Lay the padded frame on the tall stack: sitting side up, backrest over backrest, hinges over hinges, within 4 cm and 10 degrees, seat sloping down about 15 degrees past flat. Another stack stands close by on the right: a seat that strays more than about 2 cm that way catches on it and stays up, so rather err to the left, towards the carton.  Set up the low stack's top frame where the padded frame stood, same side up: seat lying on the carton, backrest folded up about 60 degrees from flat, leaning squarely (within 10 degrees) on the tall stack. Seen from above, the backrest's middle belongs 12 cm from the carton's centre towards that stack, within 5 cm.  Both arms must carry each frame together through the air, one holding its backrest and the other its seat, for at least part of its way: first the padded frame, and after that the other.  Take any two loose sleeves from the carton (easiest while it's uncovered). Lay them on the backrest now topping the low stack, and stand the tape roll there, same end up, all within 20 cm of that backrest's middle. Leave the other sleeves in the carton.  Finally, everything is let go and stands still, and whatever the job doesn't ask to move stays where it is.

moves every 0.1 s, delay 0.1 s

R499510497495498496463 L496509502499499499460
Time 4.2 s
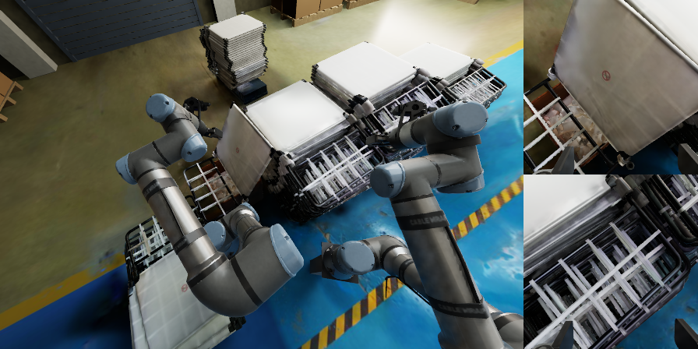C559 R602641362506587550599500487087 L431645385509588546599497486088

R498521494491497492463 L493518504498497498460
R497533489485494485463 L488532506497495497460
R497542486480492479490 L484542508496494496490
R499546485477488472477 L479554510495492495469
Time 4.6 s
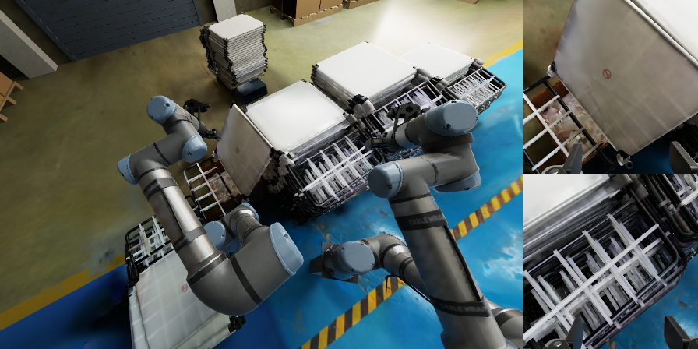C559 R601645361511589544599493490066 L429649385509589545599496488069

R501547484475486466491 L476562512494491495483
R503540489475482460500 L472571514493490494500
R504533493477479456500 L470578515492489493500
R502521503480476454500 L468583515492488492500
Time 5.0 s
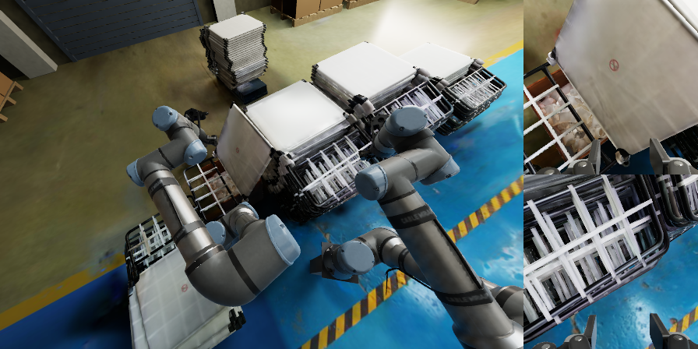C559 R601657357534590527593463507050 L423665389510591541599490496045

R500512511483474453500 L467586516492487492500
R493502521487472452500 L467587516492487492500
R486495529490470452500 L466588516491487492500
R475489538494468453500 L466588516491487492500
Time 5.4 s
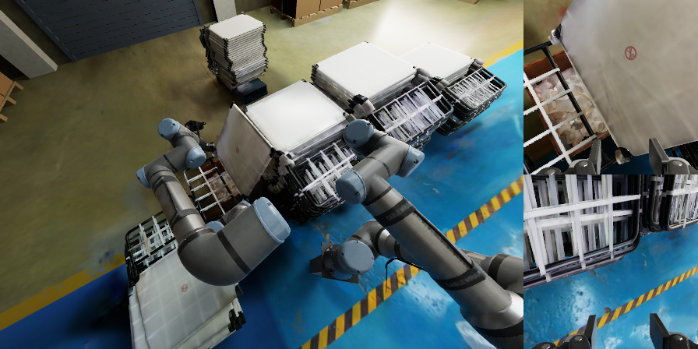C559 R601660359562574526567433532050 L415685393512593536598484508045

R466485544496466454500 L466588515491487492500
R452483549499463456500 L467589515491487492500
R441482552500462457500 L467589515491487492500
R426484553502460459500 L467589516491487492500
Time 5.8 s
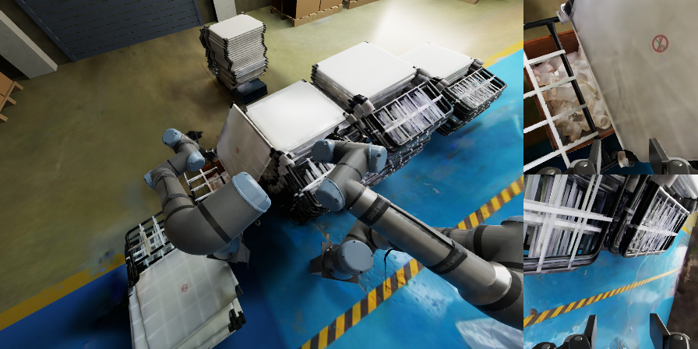C559 R594657368575552541532417546050 L407704396515594531596479518045

R414485553503459460500 L467589516492487492500
R401491550505458462500 L467589516492487492500
R392495546505457464500 L467589516492487492500
R385503539505457466500 L468589516492488492500
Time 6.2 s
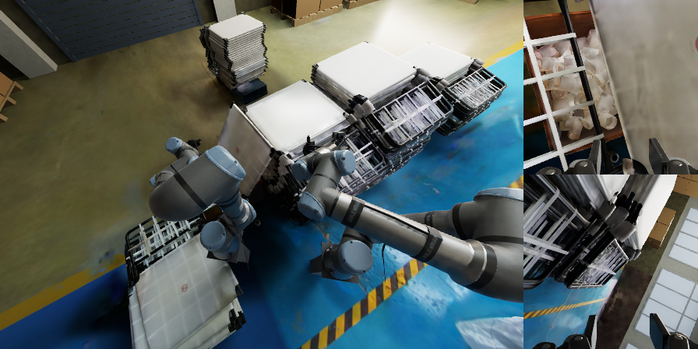C559 R572653382567522570481413546050 L398728401519595526591474531045

R380509533505458468500 L469589516492488492500
R378518524505459471500 L471589518492489493500
R378525518504459472500 L473590519492489493500
R379534510503460474500 L478591522493490494500
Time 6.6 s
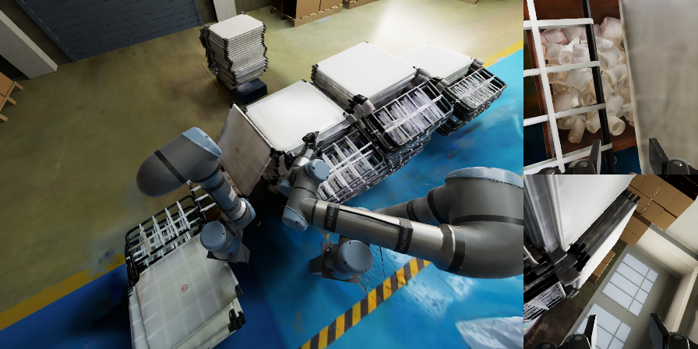C559 R544655390542504590446421529050 L391749405523595521586470542045

R381541504502461475500 L482591523494491495500
R386552498501461476500 L489590525495493496500
R390560493500462477500 L496588527497495497500
R398571488498463477500 L502581526498497498500
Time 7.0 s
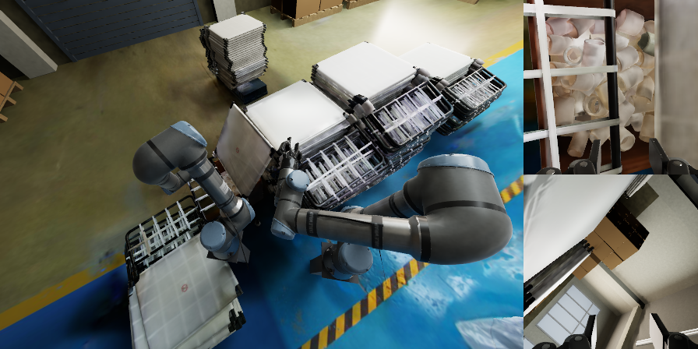C559 R516665391511496599425434506050 L387770410525595518581469549045

R406580485497464477500 L506575526
R417591483495466479500 L509566524
R426598482494467481500 L509558522
R437606484494469487500 L509548518
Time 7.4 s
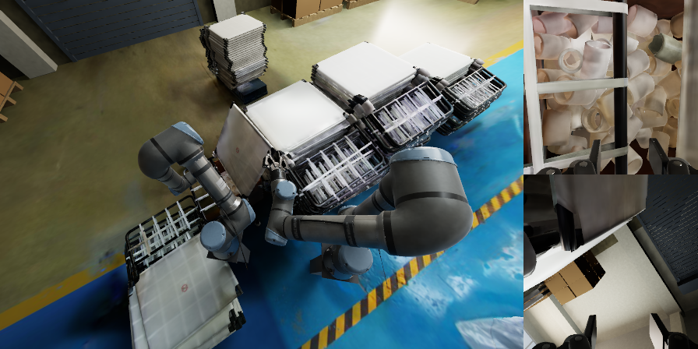C559 R496682388484498599416447486050 L388786416526595518580469551045

R445610485494471492500 L507540515
R460611491495474498500 L505528511
R472609496496477504500 L504518507
R490598502498482508500 L502510504
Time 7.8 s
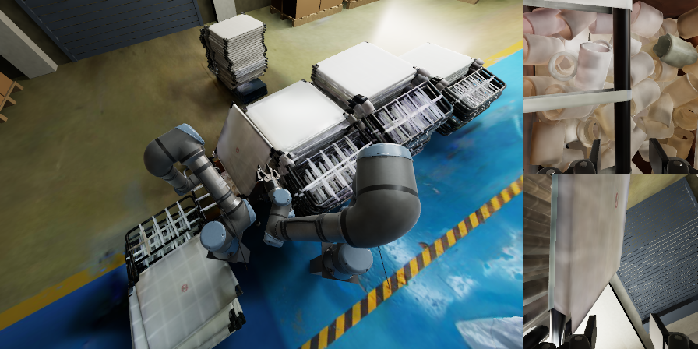C559 R480711384458505591419453465050 L390796420526595518580469551045

R504586506499485511500 L501505502
R515568508500490511500 L501502501
R521553509501493510500
R519535507501496507500
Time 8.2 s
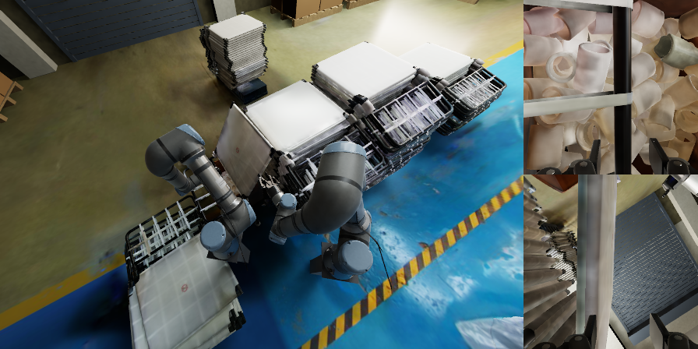C559 R481730386448502585428446457050 L390797420526595518580469551045

R514521505501498505500
R508511503501499503500
R504506501
R502503500
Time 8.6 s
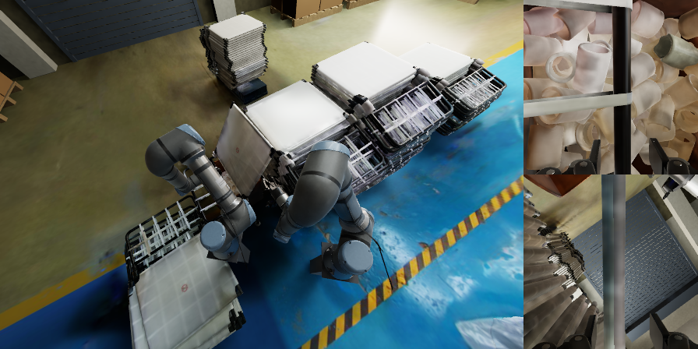C559 R484735387446499584431443455050 L390797420526595518580469551045

R501502500
hold
hold
hold
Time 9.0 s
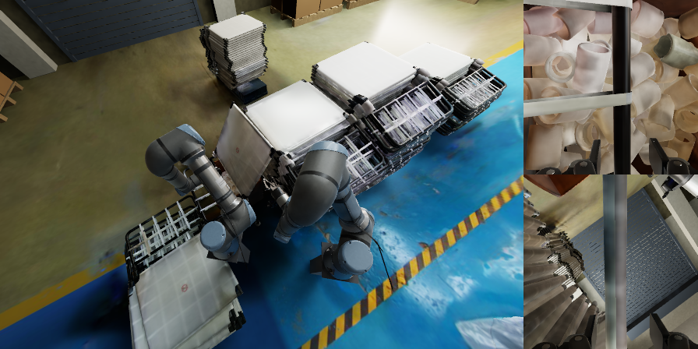C559 R484736387446499584431443455050 L390798420526595518580468551045

R498502507 L501508503500500500493
R495502514 L503516505500500500493
R490502522 L505525507500500500493
R487502528 L507531508
R484501530 L508532507
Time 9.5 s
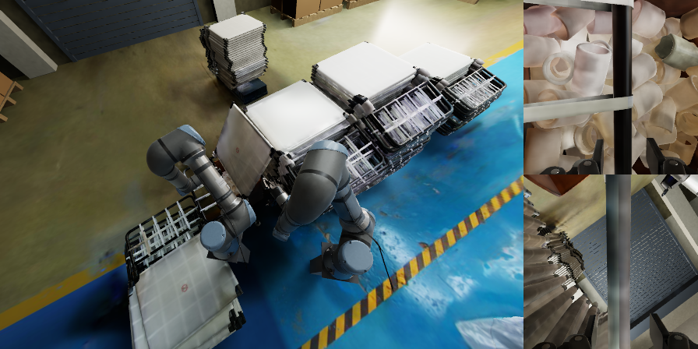C559 R483736391446499584431443455050 L391802421526595518580468551038

R483501531 L509532507
R483500529 L508528505
R484500526 L507524505
R486500522 L505517503
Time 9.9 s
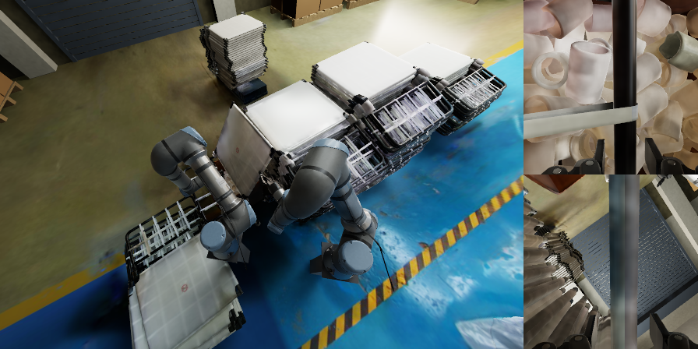C559 R479736398446499584431443455050 L393809423526595518580468551038

R488500519 L503511502
R492500513 L502506501
R495499508 L501503500
R497499505
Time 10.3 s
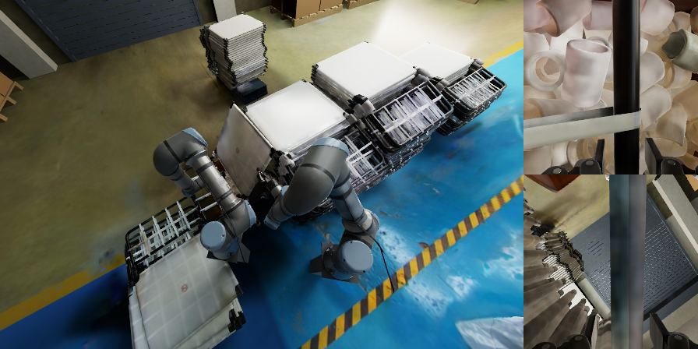C559 R476737402446499584431443455050 L394812424526595518580468551038

R498499502
R499500501
hold
hold
R499500501500500499460 L500499500500500500462
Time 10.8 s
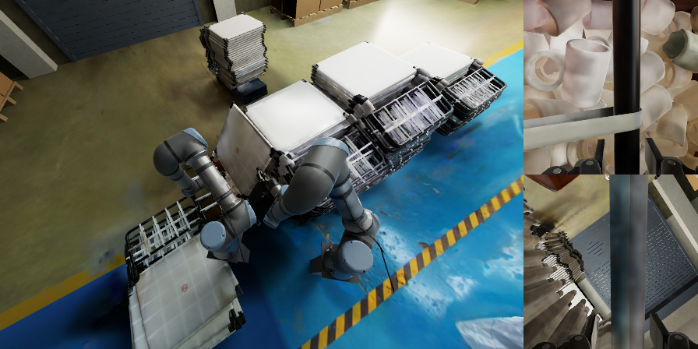C559 R476736402446499584431443455050 L394812424526595518580468551038

R499499501500500499460 L500499500500500500462
R499499501500500499460 L500499500500500500462
hold
R499498500500500500464 L499499500500500500473
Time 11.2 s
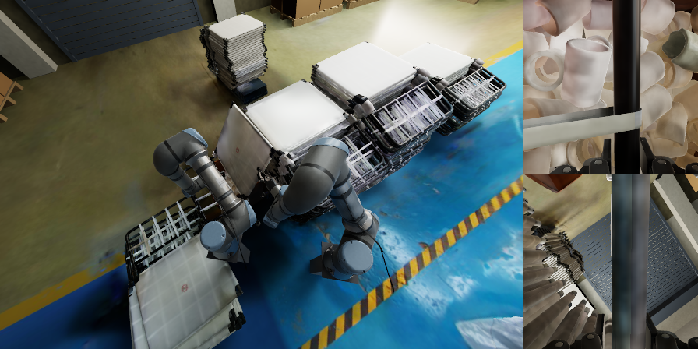C559 R476737402446499584431444455029 L394812424526595518580468551024

R500498500500500500478 L499499500500500500480
R501499501500500500481 L499499500500500500480
R501499500500500500481 L499499500500500500480
R500499500500500501481
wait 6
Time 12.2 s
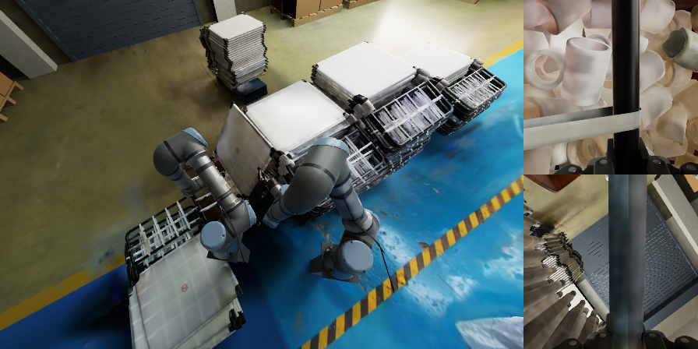C559 R475736402446499584431443455020 L394812423526595518580468551021

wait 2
R499493500 L498493501
R498485499 L497485500
R496473498 L495473499
R495462497 L493462497
R494450497 L491449496
R493440497 L490439495
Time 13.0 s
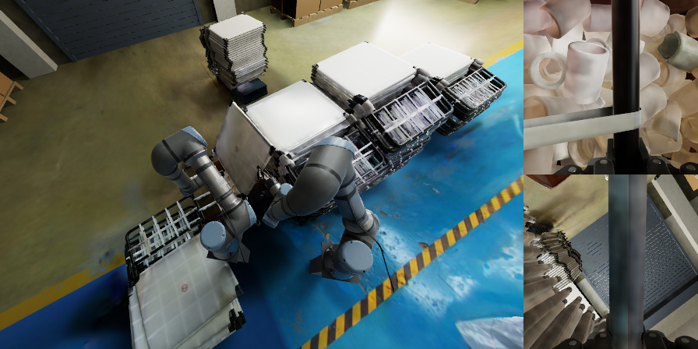C559 R474730402446499584431443455020 L392805423526595518580468551021

R494428499499500501490 L489426495
R495418500499499502490 L489416494
R498410502498499503490 L490406494500499500490
R500404503498499504490 L491400494
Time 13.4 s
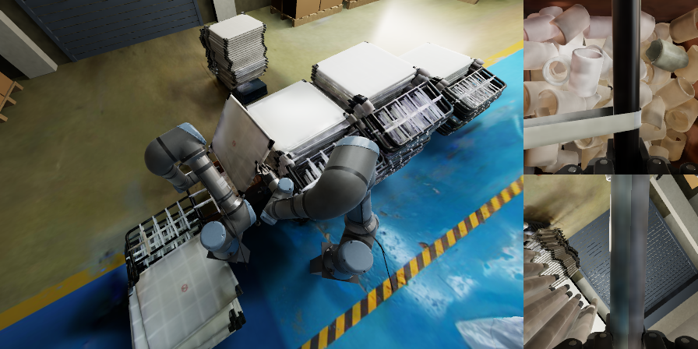C559 R473713402446499584432442455020 L390786422526595518580468551021

R504401506497499504490 L494395495500498500490
R508400508497498505490 L496393496
R515403513496498506490 L500391497499498501490
R522406516495498508490 L503391498499497501490
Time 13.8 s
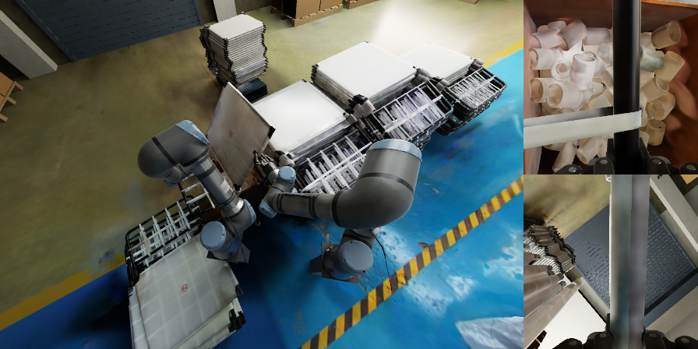C559 R474690403445499583434439456020 L388761421526595518580468552021

R530412523493497510490 L506390500498497503490
R537418528492497512490 L509390502498497503490
R545426534490496515490 L512390503497496504490
R550433538489496517490 L514390503497496505490
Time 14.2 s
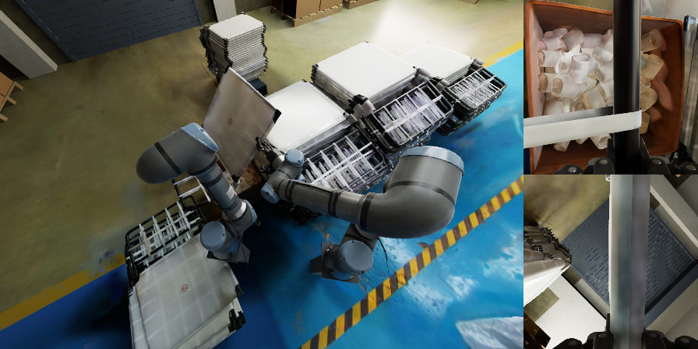C559 R480671408443499582440432458020 L389738421524596517579470554021

R555442542487496519490 L517390504496496506490
R558449546486495521490 L519390504496495507490
R560460549484495523490 L521391505495495507490
R560468552482495524490 L522392505495494507490
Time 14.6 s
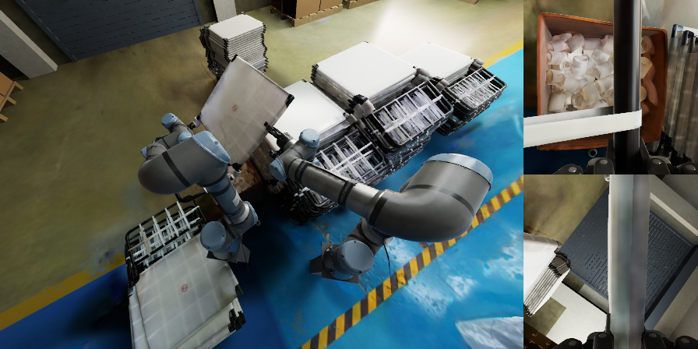C559 R492657419441499580453419464020 L393712422519597515578476557021

R558484551480494525490 L523397505495494507490
R555495550479494526490 L523403505495494506490
R549510546478494527490 L524412504496494506490
R544521543478494527490 L524420504496495505490
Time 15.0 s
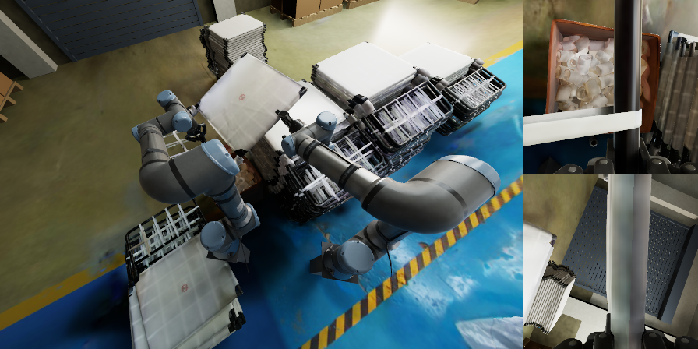C559 R507652433437499578475406479020 L398685423512599511576484562021

R537531537477494527490 L524428504496495505490
R531539533477495527490 L523435504496495505490
R524544526477495526490 L523443504496495504490
R518547521478495525490 L522449504497495504490
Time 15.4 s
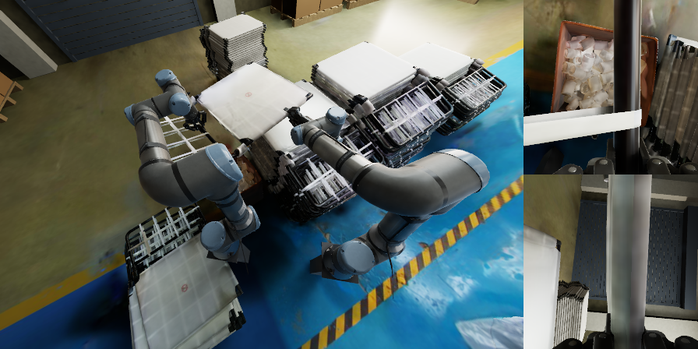C559 R516661442434500575498400498020 L404668424508599508574489566021

R512546515480495523490 L520457503497496503490
R507545511481496521490 L519463503497496503490
R503540506484496518490 L516470503497497502490
R501536503485497516490 L514476503498497502490
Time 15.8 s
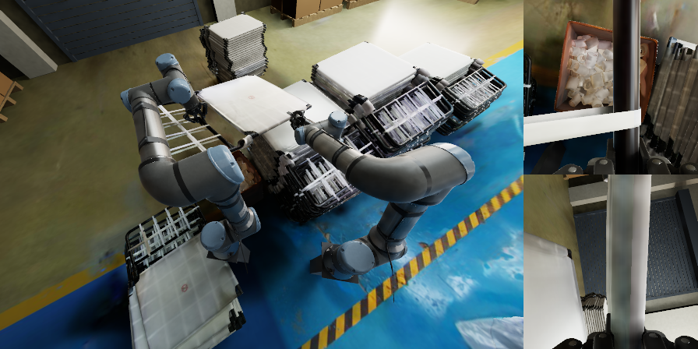C559 R519672446431500573516402515020 L408657425505600506572493569021

R499530501488497513490 L512481503498498502490
R498524500490498510490 L510486502
R498516499493498507490 L507491502
R499510499496499504490 L504495502
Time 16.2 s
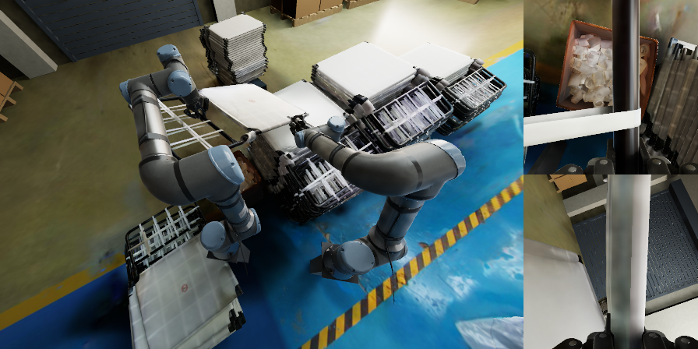C559 R519678446430499571526407525020 L411652425503600505571495570021

R499507499497499502490 L503498501
R499505499 L502500501
R499503499
R499502499
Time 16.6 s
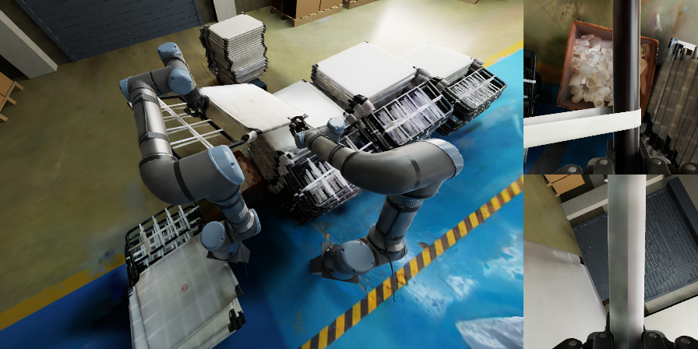C559 R519680446430500571527408526020 L411652425503600505571495570021

R499502499
R499501499
R499501499500500500523
R499501499500500500523
R499501499500500500523
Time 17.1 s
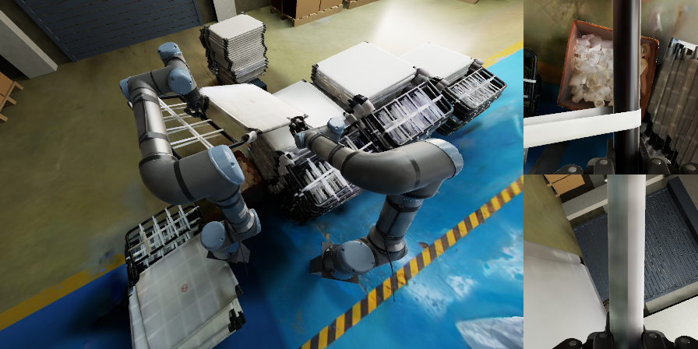C559 R519680446430500571527408527020 L411652425503600504571495570021

R499501499500500500523
R499501499500500500514
hold
hold
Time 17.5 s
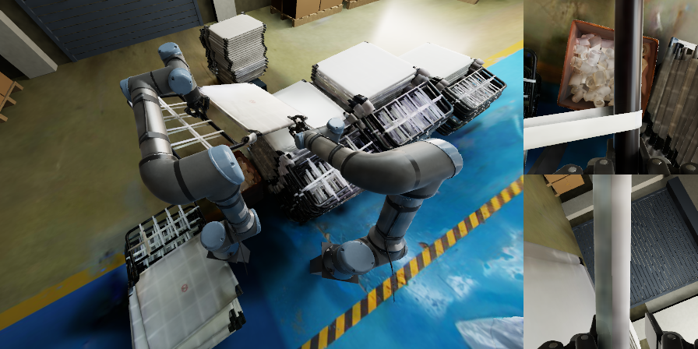C559 R519680446430499571528408527042 L412652425503600504571495570021

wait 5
R510500490
R519500481
R533497471
R545495464501501500500
R561482466503505500500 L504502495500498500490
